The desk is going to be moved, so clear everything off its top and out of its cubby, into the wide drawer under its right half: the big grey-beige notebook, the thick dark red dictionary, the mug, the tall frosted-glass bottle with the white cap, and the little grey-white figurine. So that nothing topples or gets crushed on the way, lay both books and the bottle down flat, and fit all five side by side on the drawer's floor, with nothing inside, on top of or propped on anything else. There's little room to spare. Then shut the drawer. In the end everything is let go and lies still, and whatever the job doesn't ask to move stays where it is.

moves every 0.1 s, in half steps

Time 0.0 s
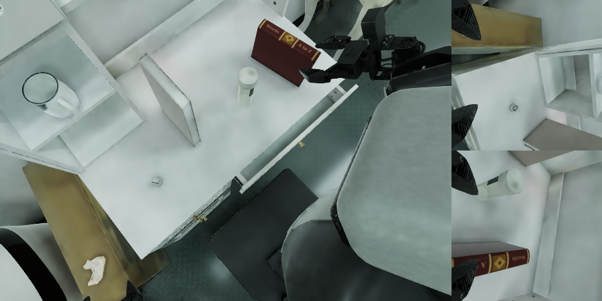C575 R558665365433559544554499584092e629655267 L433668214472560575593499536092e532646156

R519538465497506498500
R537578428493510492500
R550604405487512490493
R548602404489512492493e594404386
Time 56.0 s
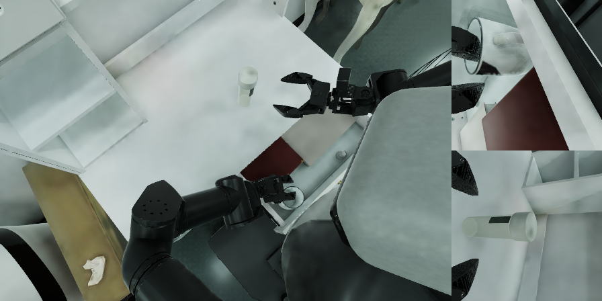C575 R539688349410532529531500595091e652606329 L564735278566574513483497599030e468625240

L497504498
L497502498
hold
hold
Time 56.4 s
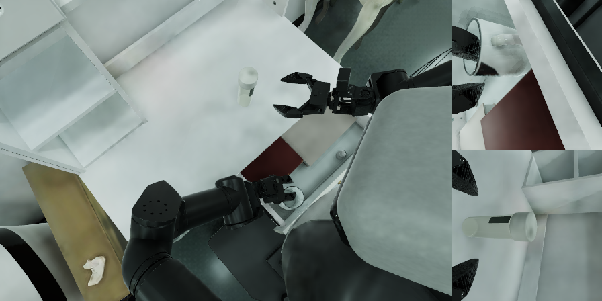C575 R539688349410532529531500595091e651606329 L564735277566574513483498599030e467624240

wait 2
L490468497
L480434497
R481506508 L472404497
R461514515 L472388497501498498500
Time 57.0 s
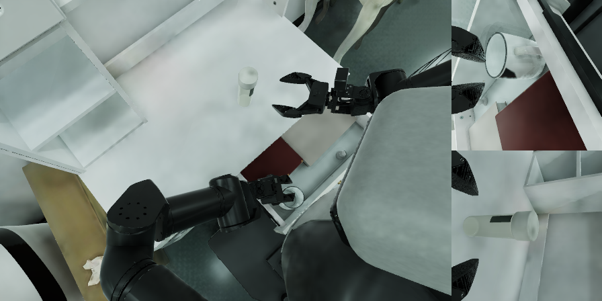C575 R538689350410532530531500595091e651607329 L561724276565575513483498599030e462617239

R447512517 L439400481501492498509
R445510516 L404418467503486500509
R447510517 L386432458499482502514
R447510517 L389430458500482500509
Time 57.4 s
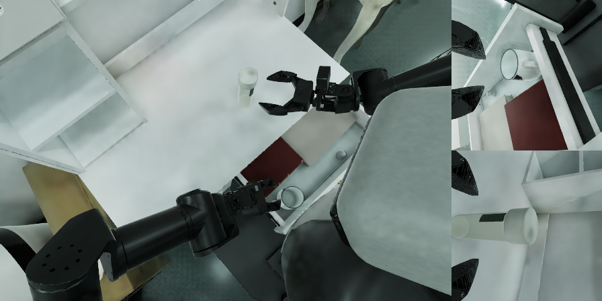C575 R527693354410532529531500595091e645614330 L541705269564574519474498596042e447598220

R449512517500500503491 L389430458500484500513
R448510516500500503491 L388430455500484500509
R455510513499500502492 L389430461502482501513
R460506512500500503495 L389430461500480500509
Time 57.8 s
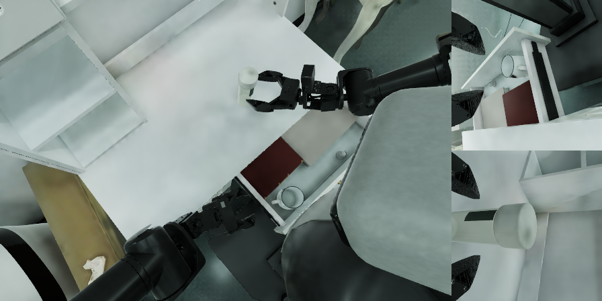C575 R519695356410532529531500595083e640619331 L521692260562575525465498594053e443585194

R477504507502500501460 L435456480501488498506
R489500502500498500460 L479484501503494500500
R496498499500498500460
R497498500500500500460
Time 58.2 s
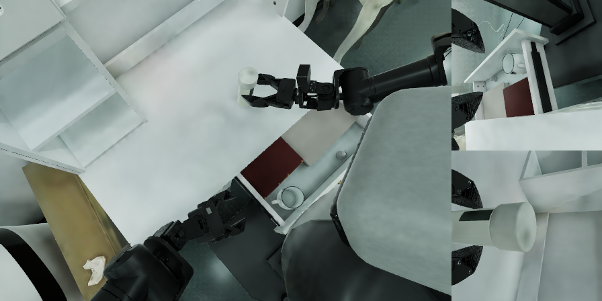C575 R516696357410531529531500595054e639621331 L513687258561574528460498592059e445583180

R499498502500500500460
R499498502499500502460
R499498502499500502460
R503484500
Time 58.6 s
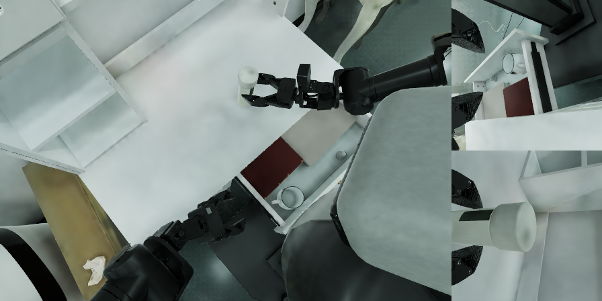C575 R516696357410531529531500595054e639620331 L513687258561574528460498592059e445583180

R505468496
R508460499
R507458500
R504474501
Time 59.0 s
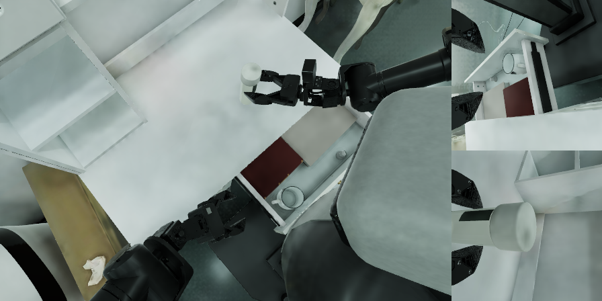C575 R518689356409531529530501595054e642616332 L513687258561574528460498592059e445583180

R500488503
hold
hold
R529502459509498479490
R556504417517494455490
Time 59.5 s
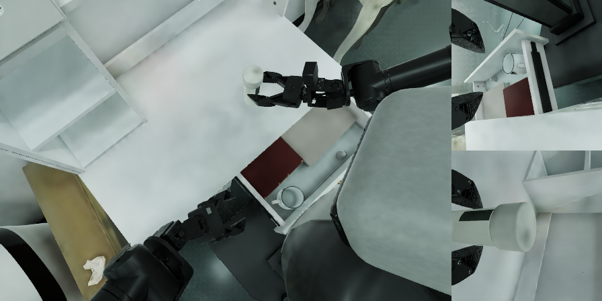C575 R523691352414541530530492595054e645611332 L513687258561574528460498592059e445583180

R562496392518490451490
R560490392518490453490
R561496393514488453490
R560498392511488453490
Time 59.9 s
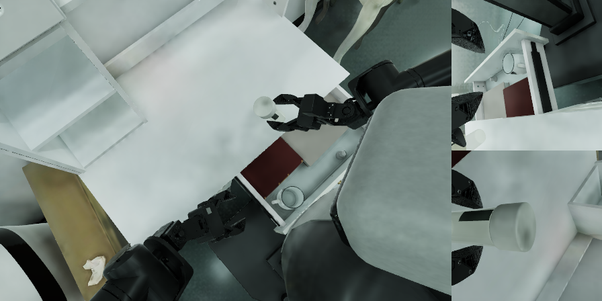C575 R538692331434568532516471594054e649602333 L513687258561574528460498592059e445583180

R555502401506486452490
R547508402498482450490
R541512420491482453490
R536518429486484456490e426570514
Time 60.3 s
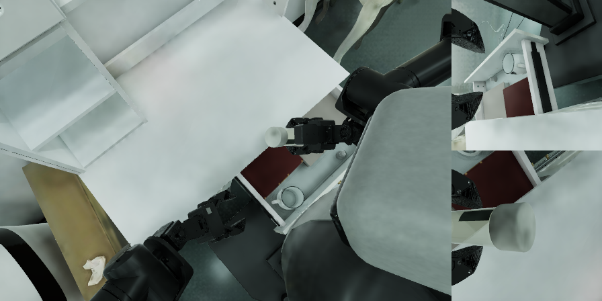C575 R550696313458588524496471596054e641608336 L513687258561574528460498592059e445583180

R534526445480486457490e424566510
R531534446473488457490
R532538461471488455490
R531542463467488457490
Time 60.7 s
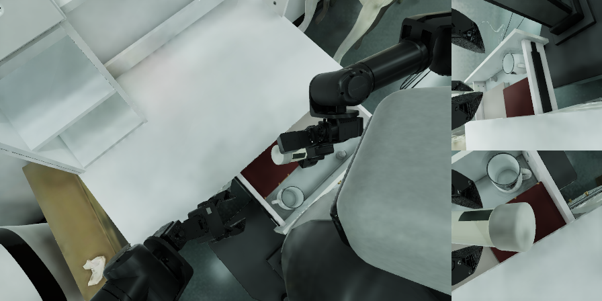C575 R560703301493600501478498598054e623620339 L513687258561574528460498592059e445583180

R533542467467488457490
R537542468467488457490
R542540472469484459490e417508507
R546538472469482459490e407482517
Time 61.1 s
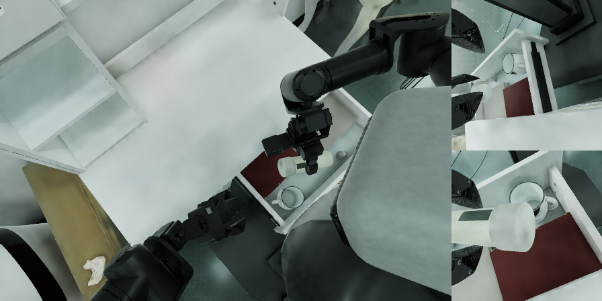C575 R568711294520596479473526593054e609624340 L513687258561574528460498592059e445583180

R557532488473472462490
R570526498477462465490
R586516513485448476490e443460515
R598510527491436488490e460446520
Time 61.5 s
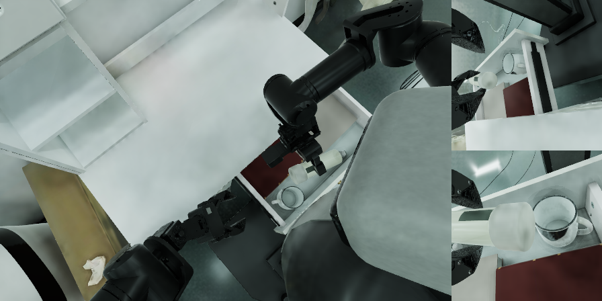C575 R581717293546585474456547577054e594618343 L513687258561574528460498592059e445583180

R581530519496450495490
R555552504500472497490
R528568489500490497490
R521572483e473532479
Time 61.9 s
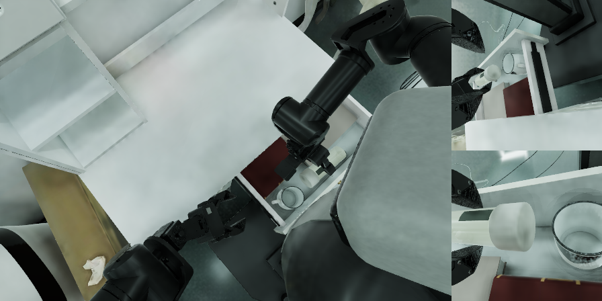C575 R589726294550585483444547568054e591617343 L513687258561574528460498592059e445583180

R513544490e478518486
R511512498
R506500499
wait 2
R500522493
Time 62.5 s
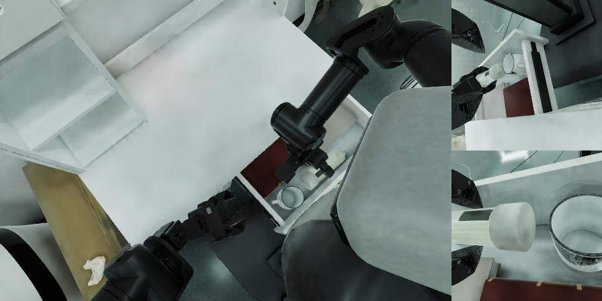C575 R590732293551584483444548568054e588619341 L513687258561574528460498592059e445583180

R500542487
R501548483
R502548484
R503540490
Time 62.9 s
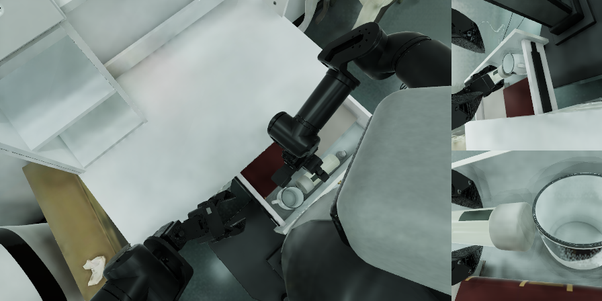C575 R590741290551584482444548568054e585625337 L513687258561574528460498592059e445583180

R505530494
R504526495
R504526495
R504516498500498500514
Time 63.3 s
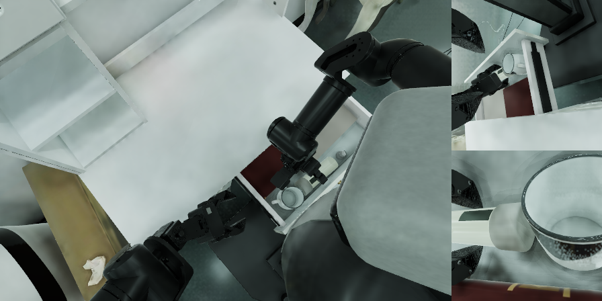C575 R590746289551584482444548568054e584628335 L513687258561574528460498592059e445583180

R502506501500498500507
R500502500500500500505
R496504502
R495504504
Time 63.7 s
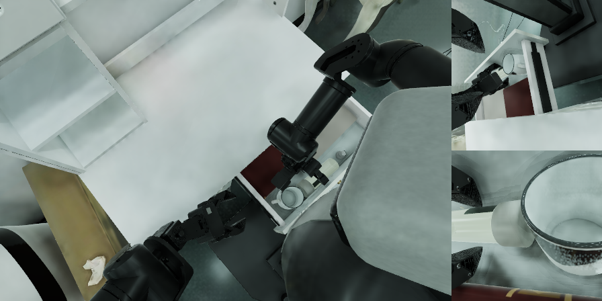C575 R591747289552584482445549567060e584628335 L513687258561574528460498592059e445583180

R495502504
R496502502
hold
hold
hold
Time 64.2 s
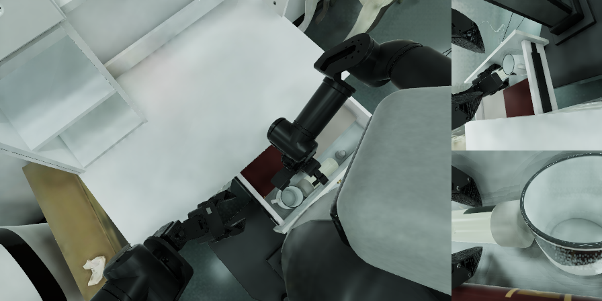C575 R590747289552584482444549567060e584628335 L513687258561574528460498592059e445583180

hold
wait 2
R493468502
R486436505
R491406506500502503500
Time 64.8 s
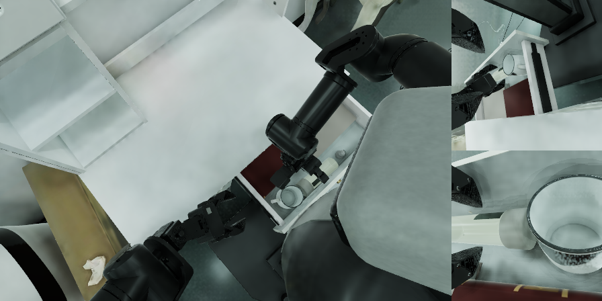C575 R589741290551584483444548567060e584625337 L513687258561574528460498592059e445583180

R502390507500506503500
R523388515504520511500
R535392529510530520500
R554424506517546513500e638454520
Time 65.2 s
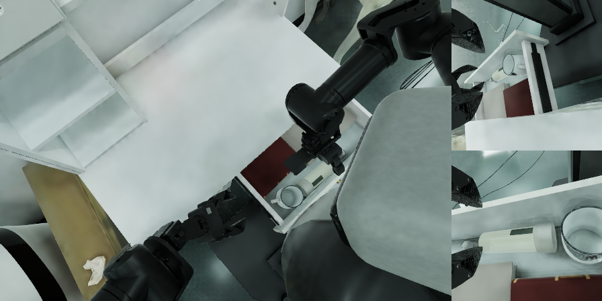C575 R593718294540590482451538579060e606614345 L513687258561574528460498592059e445583180

R554458478524556508500e614470499
R565482461529564502500e609482485
R576492453530570497500e619486475
R582502445530564503492e629486460
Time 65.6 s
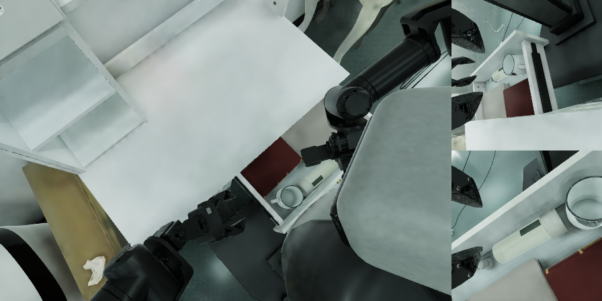C575 R602716290527596489489515598059e627610342 L513687258561574528460498592059e445583180

R579506439533554510492
R564514438533532525475
R559520442535514534478
R551520446532506540465
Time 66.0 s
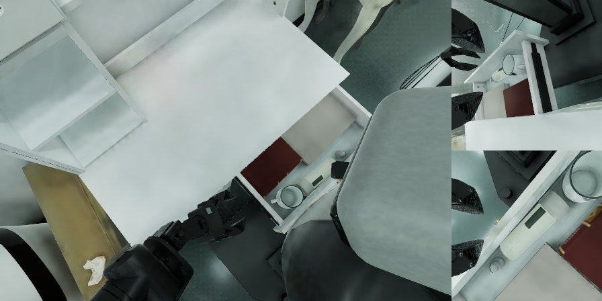C575 R609720285506599512510488599039e646608333 L513687258561574528460498592059e445583180

R549522452533502543474
R546514472528512546476e544512453
R547508481518522549487e536516457
R549498505508532542488
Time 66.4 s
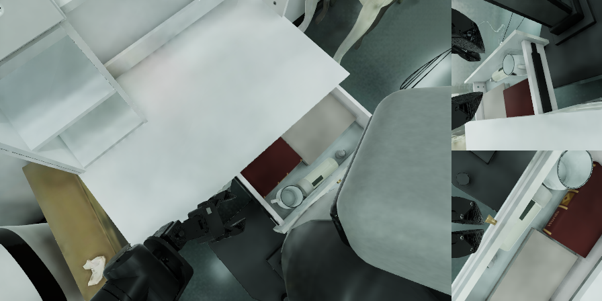C575 R613722283469588537533474591003e655612323 L513687258561574528460498592059e445583180

R535494517501538541494
R524488528498542542500
R521488529496542542500
R517502531495538536500e508540456
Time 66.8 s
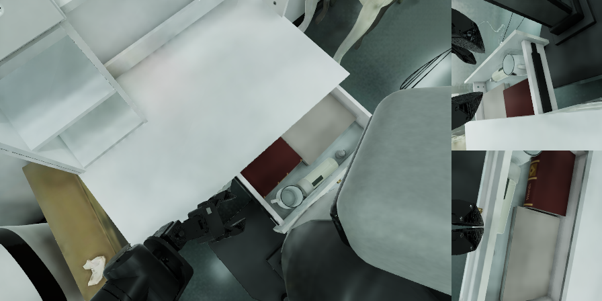C575 R615719290455575548566491575000e656618317 L513687258561574528460498592059e445583180

R514518528496534532500e510544447
R502532524498518519500
R492544517
R490526513
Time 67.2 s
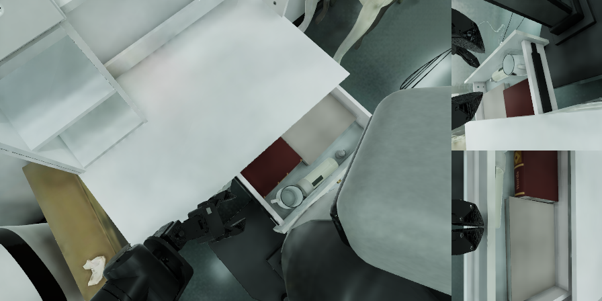C575 R615725295452571552574500567000e656625311 L513687258561574528460498592059e445583180

R495508504
hold
hold
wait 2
R484500518
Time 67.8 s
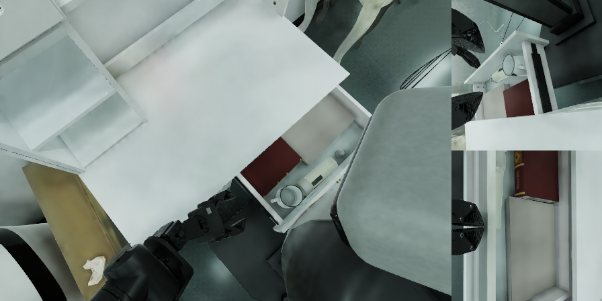C575 R615726295453571552574500567000e655625312 L513687258561574528460498592059e445583180

R469500534
R448496561
R437496576
R430494582
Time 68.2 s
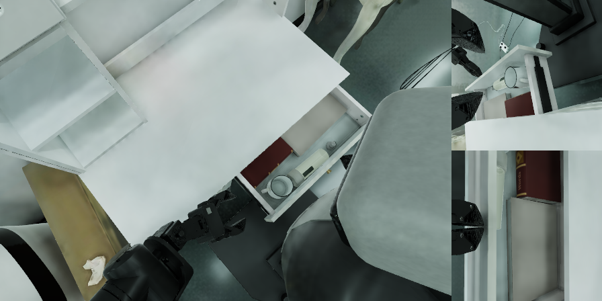C575 R605726306453572551574500568000e654621317 L513687258561574528460498592059e445583180

R429494584e502464527
R429494584e503466522
R429490587
R429492584
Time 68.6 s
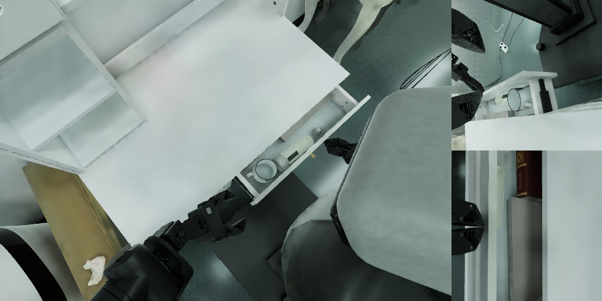C575 R591727321453572551574500568000e654615322 L513687258561574528460498592059e445583180

R427490585
R431490581
R435490576
R446492564
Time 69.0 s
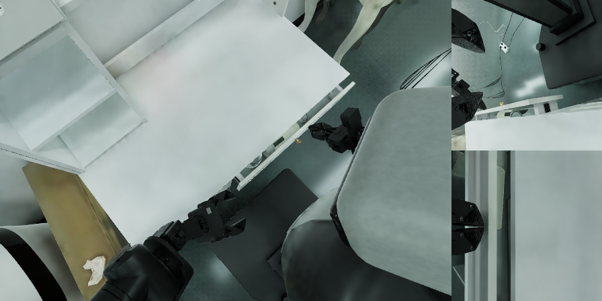C575 R579726335453572552574500567000e651613326 L513687258561574528460498592059e445583180

R453492555
R467492540
R474494531
R486496515
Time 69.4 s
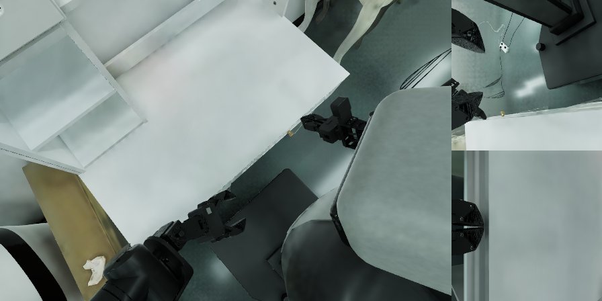C575 R573726342453571552574500567000e650613328 L513687258561574528460498592059e445583180

R495498506e506500495
R496496505
R496494505
R498494506
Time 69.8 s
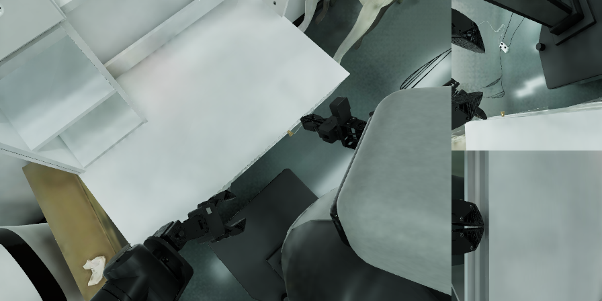C575 R573726342453571552574500567000e650613327 L513687258561574528460498592059e445583180

R498494506
R496496505
R496496505
R496496505
R496496505
R496498505
R496498505
R496496505
R496498505
R496498505
R496498505
R496498505
R511490488500500500514
R525484474500500500505
R540474458498502499520
R548468446498500496517
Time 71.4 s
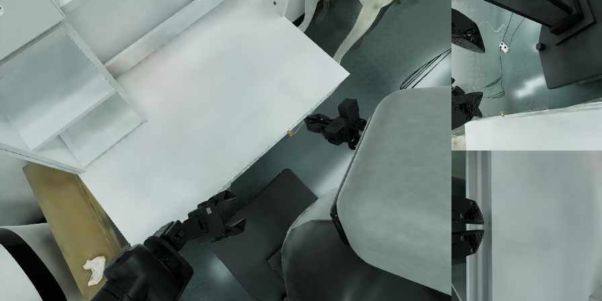C575 R576720338452569553574500567011e653609326 L513687258561574528460498592059e445583180

R552460442498500496540
R554456443497500498533
R539480459495500496523
R523502480496500495509
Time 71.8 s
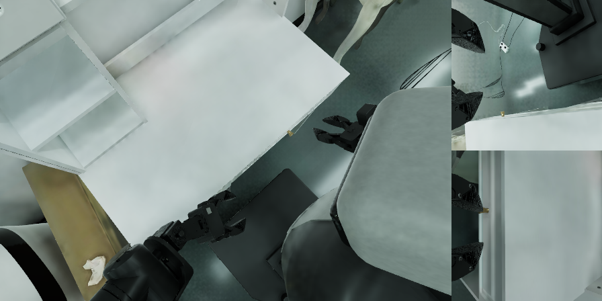C575 R583712331451569553574501567048e657603325 L513687258561574528460498592059e445583180

R510508490
R509508492
R510508490
R509508492
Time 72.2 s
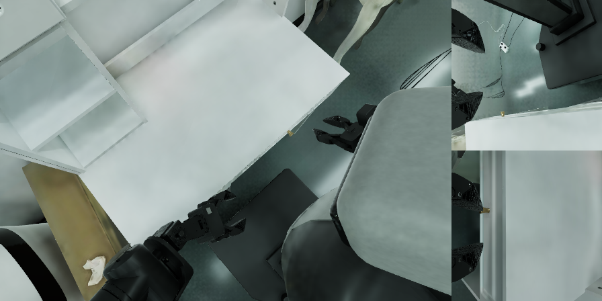C575 R583712330452570553574500567049e657603325 L513687258561574528460498592059e445583180

R508506493
R504504495
R502502497
hold
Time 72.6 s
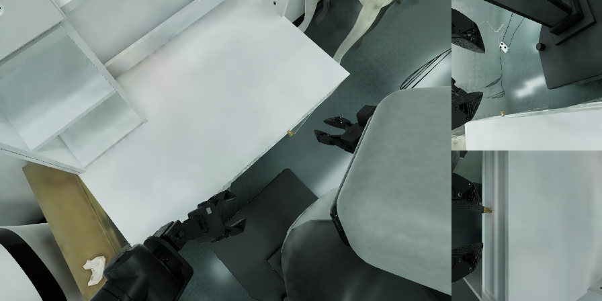C575 R584713330452570553574500567049e657603325 L513687258561574528460498592059e445583180

hold
hold
hold
hold
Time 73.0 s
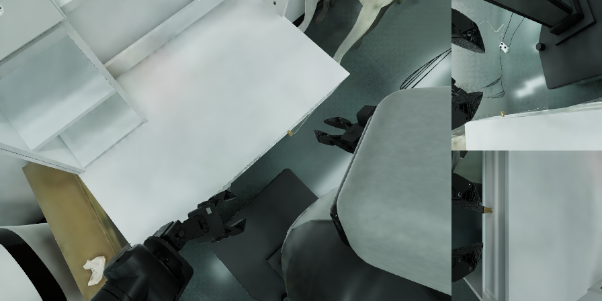C575 R584713329452570553574500567049e657603325 L513687258561574528460498592059e445583180

hold
hold
hold
hold
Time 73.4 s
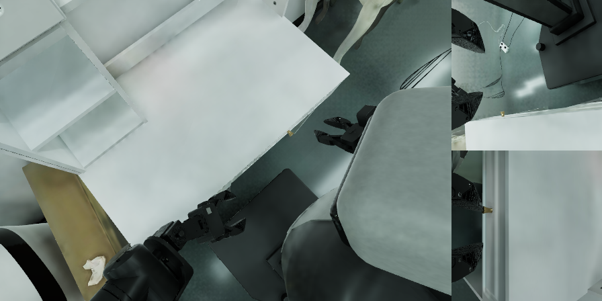C575 R584713329452570553574500567049e657603325 L513687258561574528460498592059e445583180

hold
hold
hold
hold
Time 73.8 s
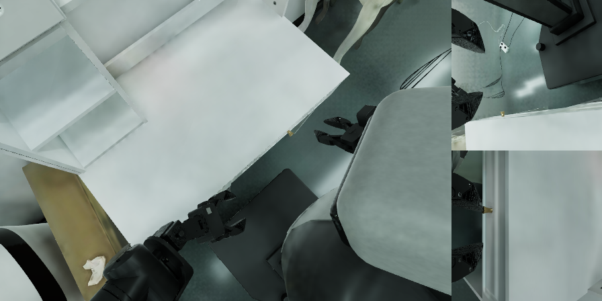C575 R584713329452571553574500567049e657603325 L513687258561574528460498592059e445583180

done
